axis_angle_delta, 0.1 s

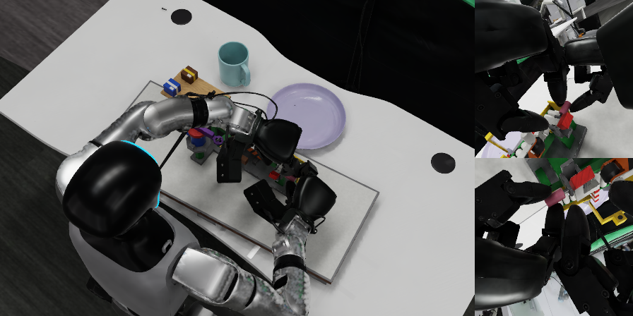R 354 -113 121, 44 61 -66, 84 -2 55, 10, tips -8 76 129, -6 95 127, -48 45 62. L 342 -77 163, 21 0 -98, 3 100 0, 26, tips 6 -72 131, 7 -101 130, -40 -46 63. Camera -286 -384 1383, 42 27 -86, 55 -84 0

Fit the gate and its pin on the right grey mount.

right position: 0.1 -0.5 -0.1; rotation: -0.22 0.08 -0.97 1.1; gripper: 0.0; thumb: 0.0 0.0 0.0; index: 0.0 0.0 0.0
left position: 0.0 0.0 0.0; rotation: 0.21 -0.96 -0.21 0.1; gripper: 3.2; thumb: 0.0 -0.1 0.0; index: 0.0 0.0 0.0
